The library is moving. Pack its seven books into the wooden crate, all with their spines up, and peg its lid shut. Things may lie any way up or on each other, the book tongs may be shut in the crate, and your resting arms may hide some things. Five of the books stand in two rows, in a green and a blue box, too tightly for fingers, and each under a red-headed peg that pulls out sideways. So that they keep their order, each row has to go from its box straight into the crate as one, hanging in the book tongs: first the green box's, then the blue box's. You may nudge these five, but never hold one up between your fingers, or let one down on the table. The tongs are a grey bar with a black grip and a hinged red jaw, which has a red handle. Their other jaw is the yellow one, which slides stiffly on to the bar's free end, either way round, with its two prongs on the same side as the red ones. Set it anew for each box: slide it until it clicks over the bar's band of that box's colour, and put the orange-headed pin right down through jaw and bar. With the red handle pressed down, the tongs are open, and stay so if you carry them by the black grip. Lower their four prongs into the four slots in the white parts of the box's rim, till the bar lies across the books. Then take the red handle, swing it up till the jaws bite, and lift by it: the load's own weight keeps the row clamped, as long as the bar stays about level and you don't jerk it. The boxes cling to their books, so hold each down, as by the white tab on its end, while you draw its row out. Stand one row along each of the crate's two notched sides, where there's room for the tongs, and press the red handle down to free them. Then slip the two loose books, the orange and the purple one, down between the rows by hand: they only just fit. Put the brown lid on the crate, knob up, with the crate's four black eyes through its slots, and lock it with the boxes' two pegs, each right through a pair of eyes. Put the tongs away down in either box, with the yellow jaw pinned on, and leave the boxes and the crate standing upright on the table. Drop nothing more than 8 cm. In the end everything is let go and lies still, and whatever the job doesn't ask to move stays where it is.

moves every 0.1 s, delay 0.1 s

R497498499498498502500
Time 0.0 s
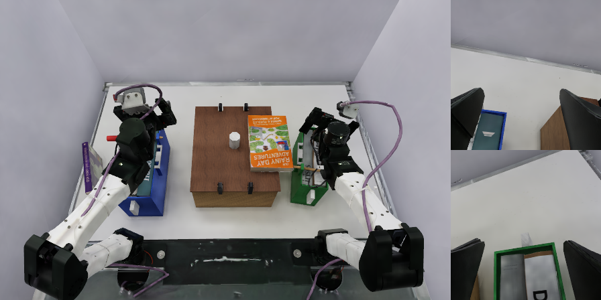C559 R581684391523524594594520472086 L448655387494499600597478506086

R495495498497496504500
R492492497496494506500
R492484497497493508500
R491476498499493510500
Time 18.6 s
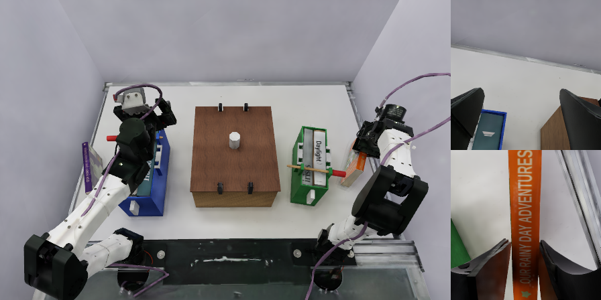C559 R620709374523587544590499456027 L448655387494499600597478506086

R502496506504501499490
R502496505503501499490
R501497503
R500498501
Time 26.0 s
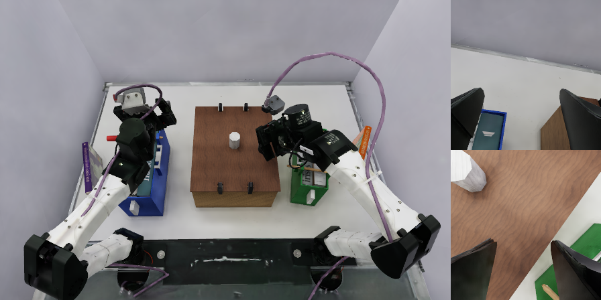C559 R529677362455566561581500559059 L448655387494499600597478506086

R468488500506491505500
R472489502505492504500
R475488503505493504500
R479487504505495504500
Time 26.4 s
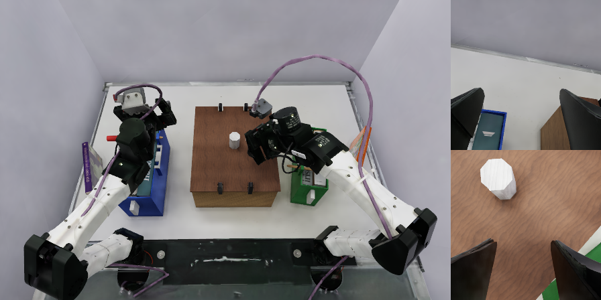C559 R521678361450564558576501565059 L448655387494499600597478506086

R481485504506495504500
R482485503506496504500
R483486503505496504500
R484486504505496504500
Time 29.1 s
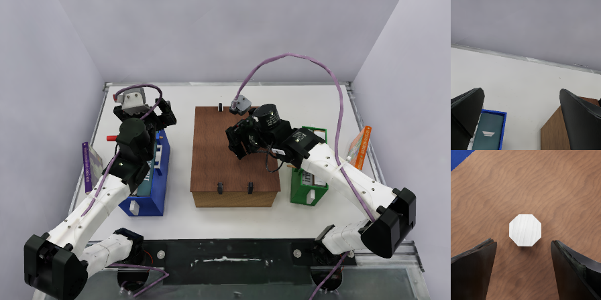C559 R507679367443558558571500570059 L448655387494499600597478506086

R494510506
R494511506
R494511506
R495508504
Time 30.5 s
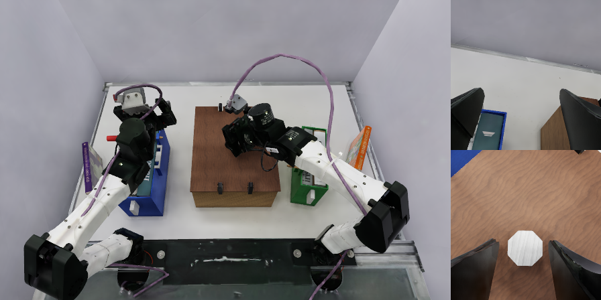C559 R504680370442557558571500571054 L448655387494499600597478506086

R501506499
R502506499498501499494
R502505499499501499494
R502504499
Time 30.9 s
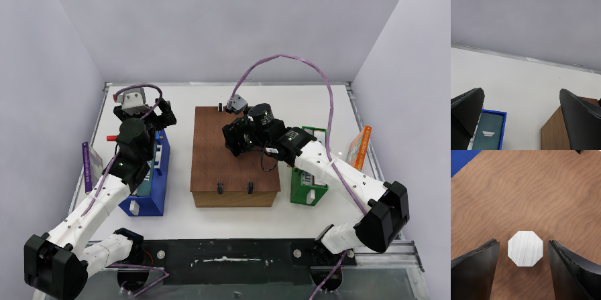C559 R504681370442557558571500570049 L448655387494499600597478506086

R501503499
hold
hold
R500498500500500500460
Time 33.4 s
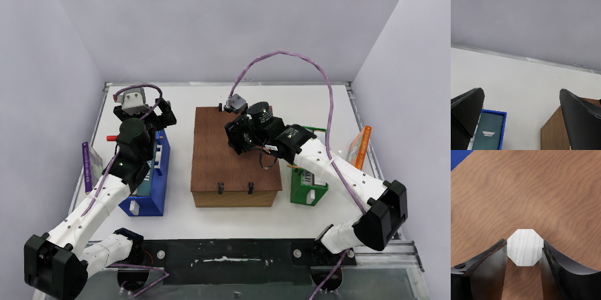C559 R505680369445561557572500570032 L448655387494499600597478506086

R497466504504500504490
R497460504504500504490
R498456505504501504490
R500456506503501504490
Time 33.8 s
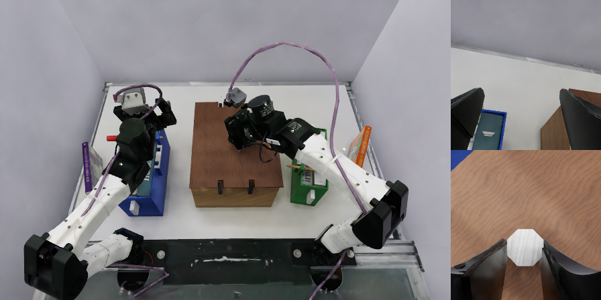C559 R505672369444559558572500570032 L448655387494499600597478506086

R508463517502507503490
R517470528502513502490
R517480526502513502490
R524483531502516501490
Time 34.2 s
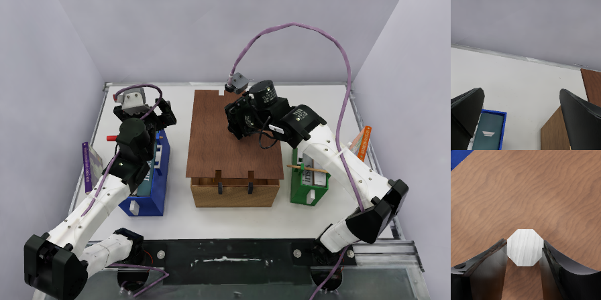C559 R507663374448559561576501564032 L448655387494499600597478506086

R527482533502517501490
R527478535503518502490
R532477538504520503490
R536479536504522503490
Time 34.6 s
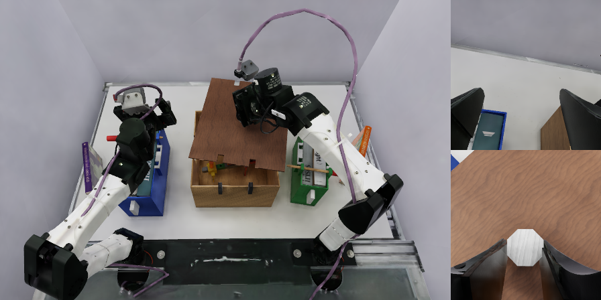C559 R514660383459561568586500551032 L448655387494499600597478506086

R533481532503520503490
R536482532504521503490
R538483532504521503490
R537485529504520502490
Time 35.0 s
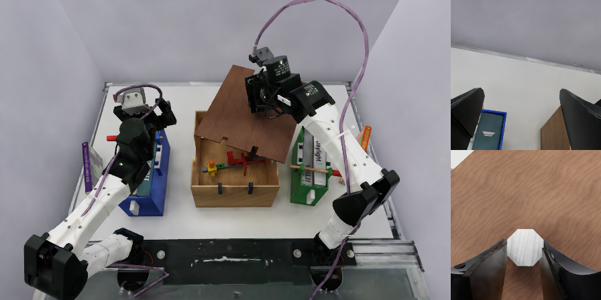C559 R524658392473561574594500534032 L448655387494499600597478506086

R540485529504521502490
R542487528505522502490
R540488525505520502490
R543490526505521501490
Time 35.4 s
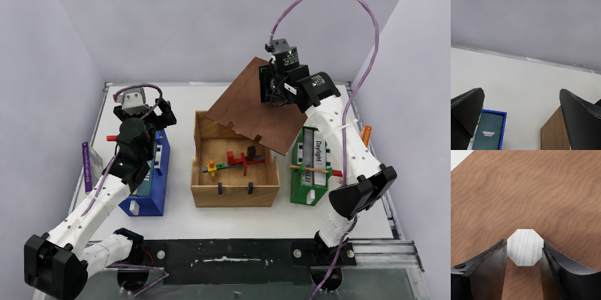C559 R536658399488562578599500515032 L448655387494499600597478506086

R544491527505522501490
R539492525505520501490
R541495525505520501490
R543497525505520501490
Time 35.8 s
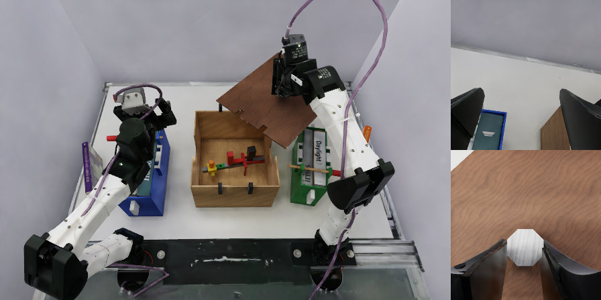C559 R547659406503563578600499497032 L448655387494499600597478506086

R546497527506521501490
R536494521506516500490
R535495522506515500490
R535496523507514500490
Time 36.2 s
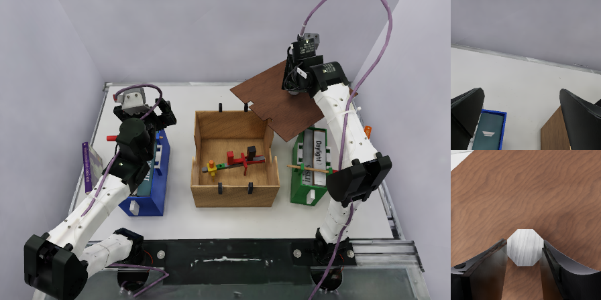C559 R558662411515563576598498481032 L448655387494499600597478506086

R541498527507516500490
R537497524507514500490
R538498528508515500490
R536498529510514500490
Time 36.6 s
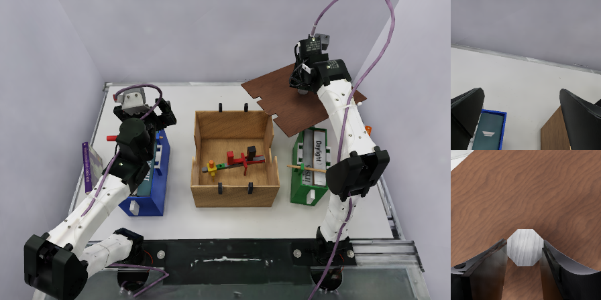C559 R568667416525565571595497470032 L448655387494499600597478506086

R539498533511515500490
R534495529511513500490
R534499531510515499490
R532501532511515499490
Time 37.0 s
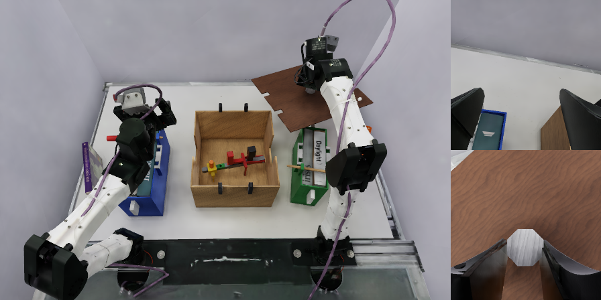C559 R577673421533565568591496460032 L448655387494499600597478506086

R534503535511517499490
R531500529511514499490
R530503530510516498490
R527505530510516498490
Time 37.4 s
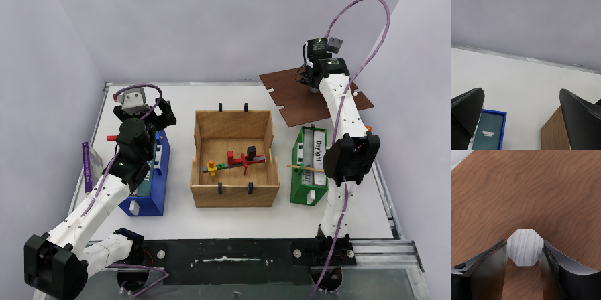C559 R583680428541565564586496449032 L448655387494499600597478506086

R521499527510514498490
R518503522508512498490
R517503517507511498490
R516502516508511498490
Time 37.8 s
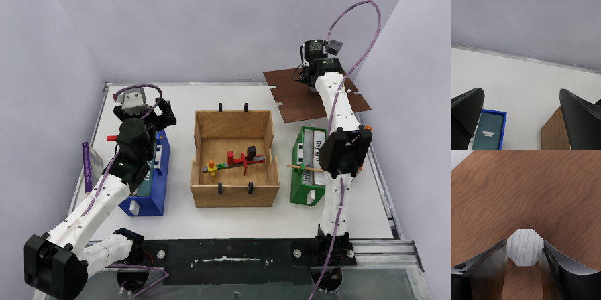C559 R586687435546564561581496442032 L448655387494499600597478506086

R516504516508511498490
R515507515507510498490
R514508516508509498490
R512508516509507498490
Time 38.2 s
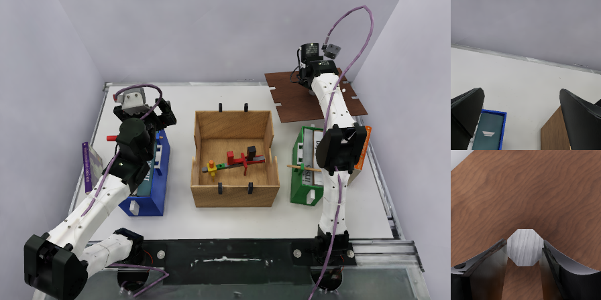C559 R587694437550565557578495438032 L448655387494499600597478506086

R511507515509507498490
R510512512508507497490
R510515510507506497490
R508520510506506497490
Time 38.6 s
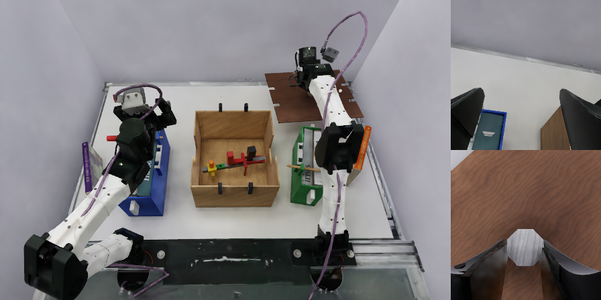C559 R587698439552563558576497435032 L448655387494499600597478506086

R508520509506505497490
R507517510507505497490
R507518509507505497490
R506519508506504497490
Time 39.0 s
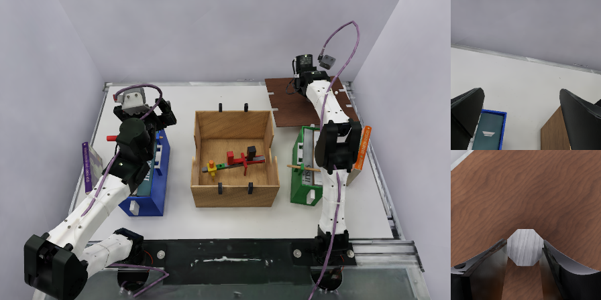C559 R588707440553564556575496434032 L448655387494499600597478506086

R505518508506504497490
R504516507506503497490
R504513506506503498490
R504509505506503498490
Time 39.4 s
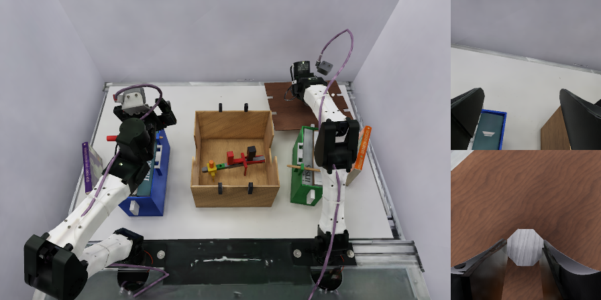C559 R587714440553564556575496433032 L448655387494499600597478506086

R504505505506503498490
R504504505506503497490
R503506504505503497490
R504507503504503497490
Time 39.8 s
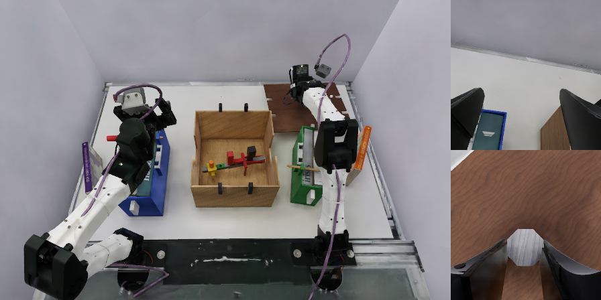C559 R587716441553563557574498433032 L448655387494499600597478506086

R504507503504503497490
R505505502504503497490
R506502502504503497490
R506499502504503497490
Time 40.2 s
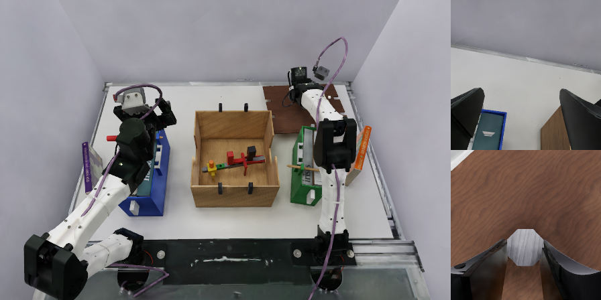C559 R587719441553563557574497433032 L448655387494499600597478506086

R506497503504503497490
R506498503504503497490
R506498502504503497490
R505498502504503498490
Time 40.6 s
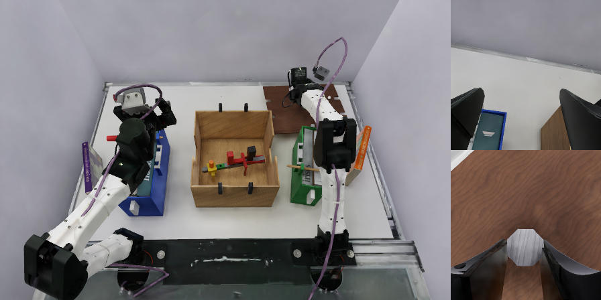C559 R587719441554562557574498433032 L448655387494499600597478506086

R504498501503502498490
R502495502
R501494502
R500495501
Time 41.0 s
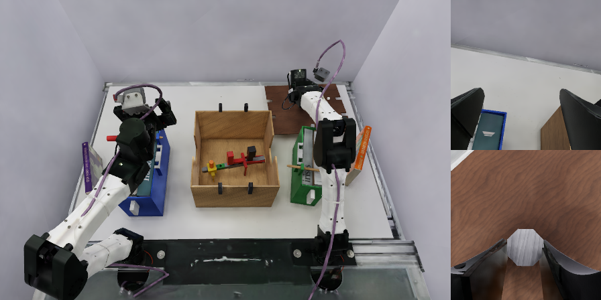C559 R588719442556560557572498431032 L448655387494499600597478506086

R499496500
R499497499
R499497499
R499497499
R499497499
R500497499
R500497499
R500497499
R500498499
R500498499
R500498499
R500498499
R500497499
R500497499
R500497499
R500507499
R500514500
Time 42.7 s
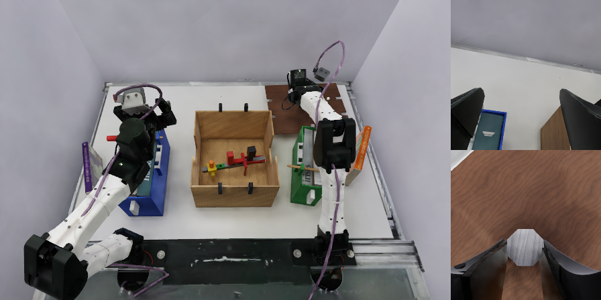C559 R588720441557560557572497431032 L448655387494499600597478506086

R500519500
R499513504
R499511507503499501490
R499510509504499501490
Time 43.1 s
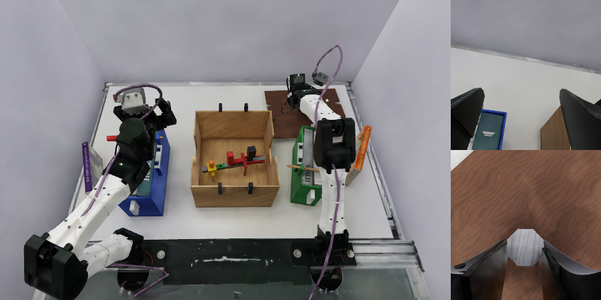C559 R588725439557561555572495431032 L448655387494499600597478506086

R499512508503499501490
R499513507
R499514507
R499516507
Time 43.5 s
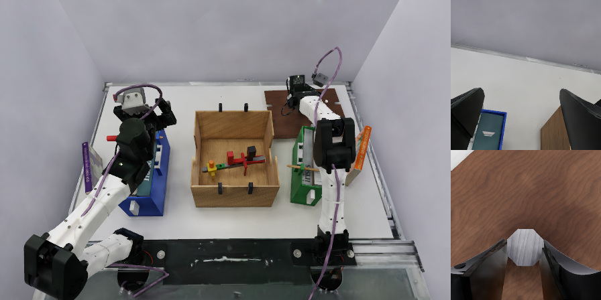C559 R588725440557560557572497431032 L448655387494499600597478506086

R499520506
R499521505
R499520505
R499518505
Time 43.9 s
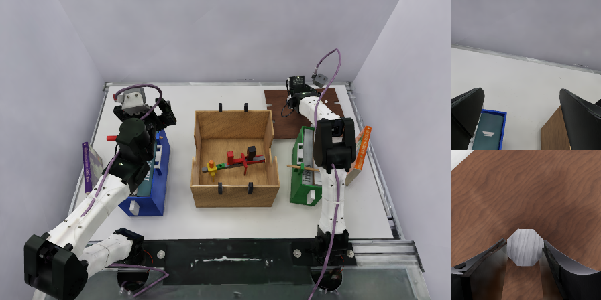C559 R588726440557559557572498431032 L448655387494499600597478506086

R499517505
R499518505
R499518504
R499518503
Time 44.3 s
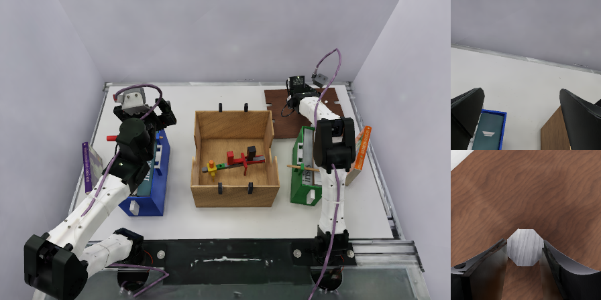C559 R588726441556559558572499431032 L448655387494499600597478506086

R499518502
R499514500
R500507499
R500506497
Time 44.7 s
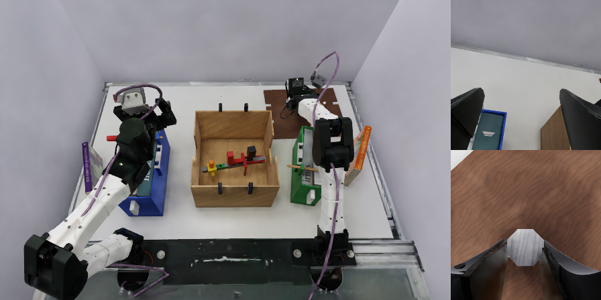C559 R588729442556558559572500431032 L448655387494499600597478506086

R500506497
R499506497
R499506497
R499506497
R500506497
R500506497
R500506497
R500506497
R499505498
R499506498498499500529
R499505498498499500529
R500505498498499500527
R501500498
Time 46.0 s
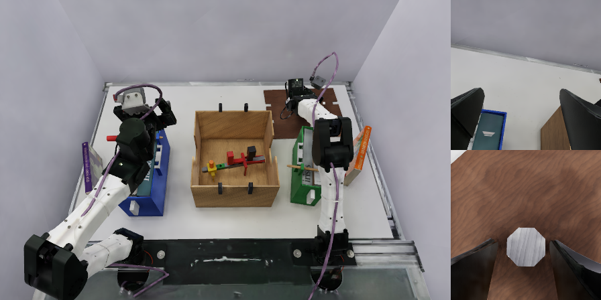C559 R588732442555560558574498432059 L448655387494499600597478506086

R501494499
R501492500
R501492500
R495485493 L515499503498502497500
R488478485 L530498505496503493500
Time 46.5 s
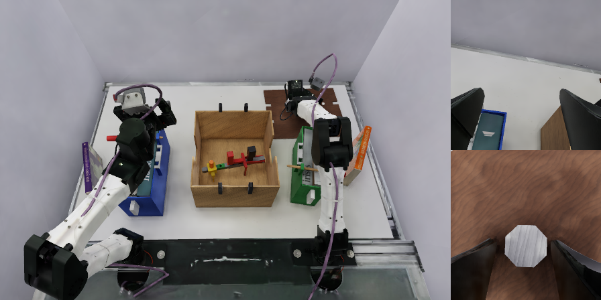C559 R587733441555561557574497433059 L447655387494499600597478506086

R487474484 L532497506496503493500
R488466482501500499500 L539494505496504490500
R492458485501500499500 L538494504496502489500
R498452483500499499500 L542492504495502487500
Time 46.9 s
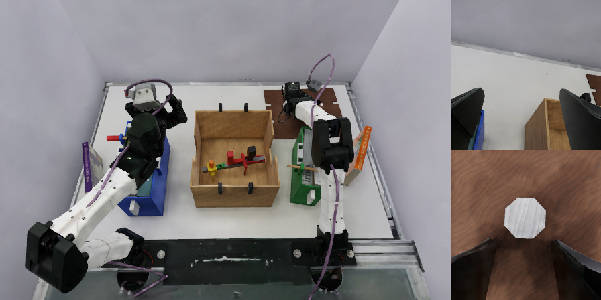C559 R583730436553563557576494435059 L459655389499503600596472502086

R502457487 L533494503496501489500
R506456483497497499500 L532497502496501489500
R511456479493493499500 L533497501497500488500
R515454474489490499500 L543495502497502487500
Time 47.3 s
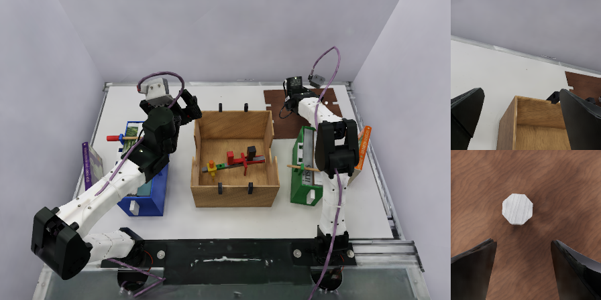C559 R583721432552564556577492437059 L470653390502506600593463500086

R512458479492491500500 L535495502498501489500
R515456477493491500495 L534496502498501489500
R513456475492490500495 L534496501499500488500
R513454471491488499500 L543494501500502487500
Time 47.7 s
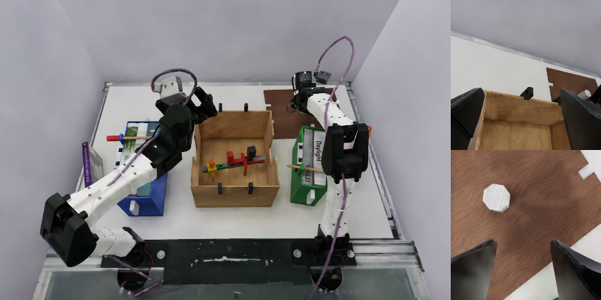C559 R587713424548570553582486445055 L482653391506507600589454498086

R510459476493490499500 L536496500500502489500
R510459476494490499500 L535494500501501488500
R508461475494490498500 L536489500502500486500
R509460471493489498500 L544485500503501484500
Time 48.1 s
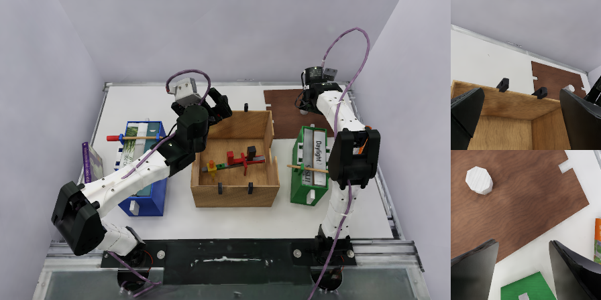C559 R590706416544574550586480454055 L494654390509509599585447497086

R508463477495491498500 L537487500502501487500
R508463477496492498500 L535489495502500488495
R507465477495491498500 L534488490502499488495
R506464475494491497500 L541485485503500486500
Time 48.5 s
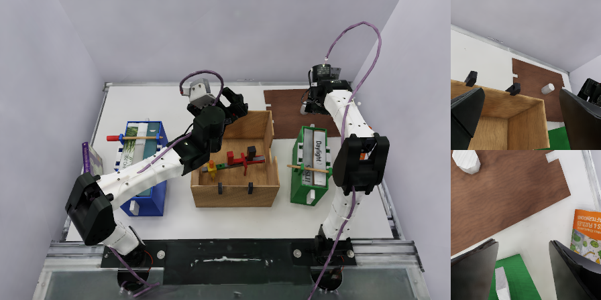C559 R593700409542577548589474463055 L505653389512507599579439494082

R505466481497493498500 L533488488502500488500
R505463481498492497494 L528492484501500489500
R505463479497491497494 L524493479501499490500
R505462475496490497500 L529492471501500489500
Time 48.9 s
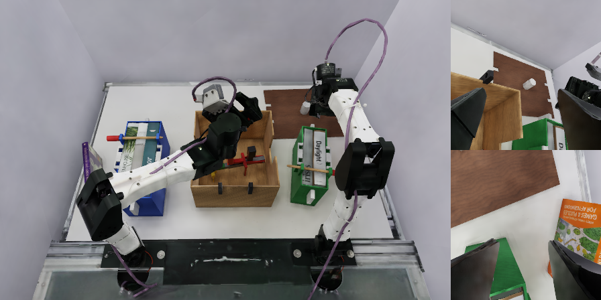C559 R594695402541580545591469473050 L515652384514505599574433492082

R505465480498492498500 L525493475501500491500
R504466480497492497500 L521496474500500491500
R503468479497491497500 L516498472499499490500
R503469476495490496500 L519499464499500489500
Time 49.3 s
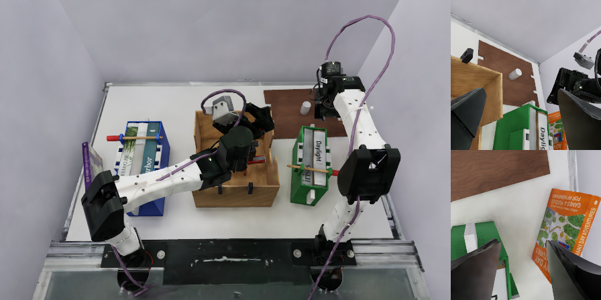C559 R595690396540581542592464482050 L523651375517503599568428491082

R502472480497492497500 L516501469499500491500
R502472479497492497500 L514505468499500491500
R501473479496491497500 L510509468498498491500
R501474477495489496500 L512513461498499491500
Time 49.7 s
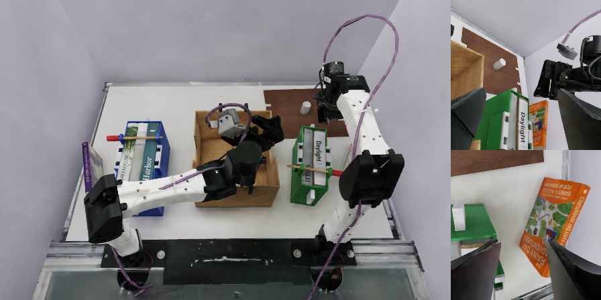C559 R596686389539583539591460492050 L529650365519501598561421489082

R500475482497491497500 L511512467498500493500
R499476482498491497500 L511513468498500492500
R499478481497490497500 L511514470498499491500
R499479479495489497500 L514517463498499490500
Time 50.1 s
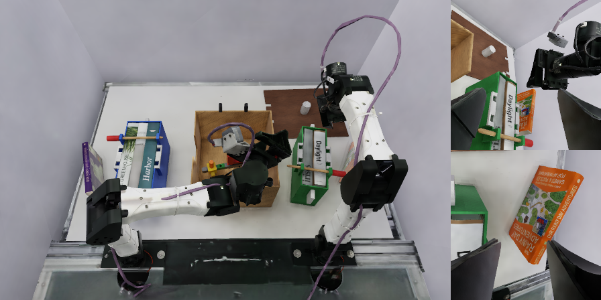C559 R597683384539584537590457502050 L533651354521500598552416489082

R499482482496491498500 L514518469498500493500
R497484480495490498495 L515522469497500493500
R496485480495489498495 L514524472497499493500
R496485477494487498500 L517526467497499492500
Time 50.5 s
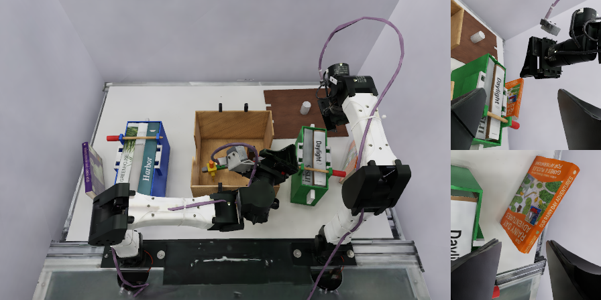C559 R598681379539585535588455512046 L538653344522499597544411489082

R496487480495490499500 L515524471498500495500
R496490478493489498500 L516528472498501494495
R495493476491488498500 L516529476497500493495
R494494473490486497500 L519532472497500491500
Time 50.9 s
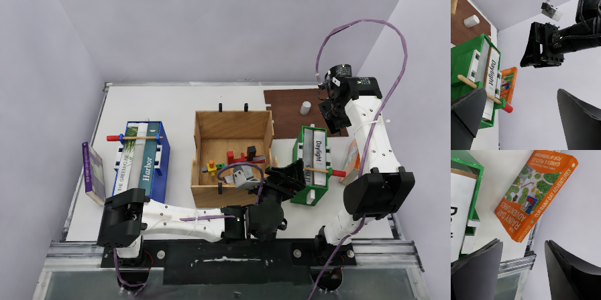C559 R597678375537586534586454523045 L543658335524499597536407490078

R495493476492488498500 L517530476497501495500
R496492475492488498500 L517531479497502494500
R496493475491487499500 L516531483497501491500
R495495472490485498500 L518536483496502489500
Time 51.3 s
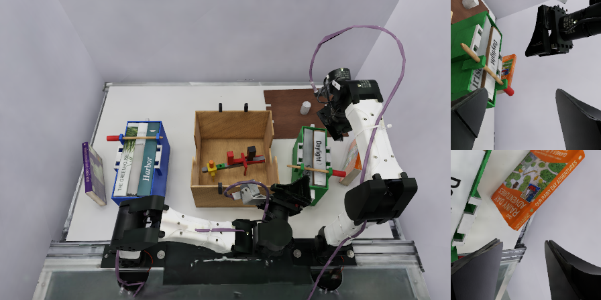C559 R597676369536588531581454536045 L549667328526500597529405492078

R495496476492488499500 L516533484497502493500
R495496477492487499495 L516536487497503493500
R496496477492487499495 L515535491497502492500
R495497475490485499500 L518542492497502490500
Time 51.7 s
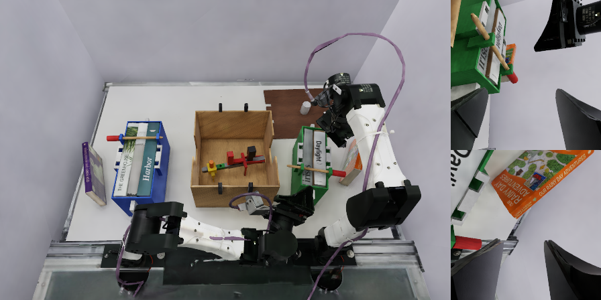C559 R596676363534589529575455549041 L554676325528500596520402494078

R495498479492487499500 L516538493497502494500
R495497479492487500500 L517538493497503493500
R495499479491486500500 L517533494497503491500
R495500477490485500500 L521535495497503488500
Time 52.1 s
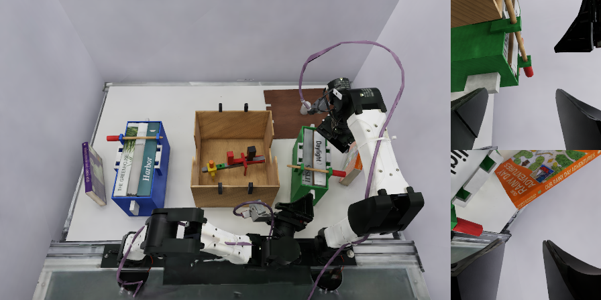C559 R596675358532591526568458560041 L558689324528501596514401497078

R495500480492487500500 L519531495497503491500
R494500478491485500500 L519532497497504492500
R494501478490483500500 L519528498497504490500
R494502478490484500500 L519524499498503490500
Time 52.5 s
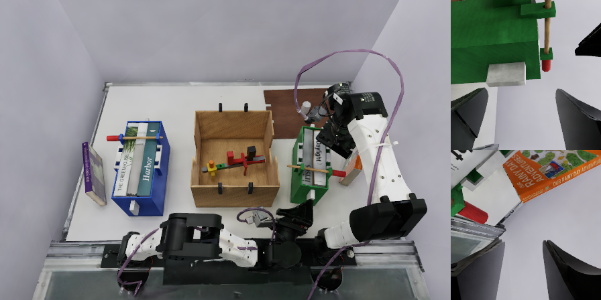C559 R595676353530592523559463572041 L562699324529501596506400499078

R493504476489481500500 L514520498498503494500
R492506475488478500500 L508512498499502497500
R490509475487476501500 L506500498499502497500
R490509478488477501500 L505497499
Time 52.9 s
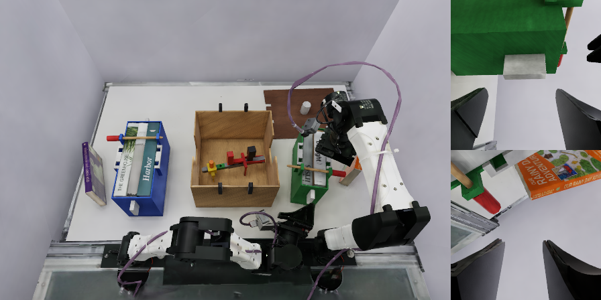C559 R594678348527594520544470584041 L565705323530501595502400500078

R491509482489480501500 L505499499
R492509485491483501500 L505500499
R493508487493486501500 L504501498
R494507488494488502500 L503502499
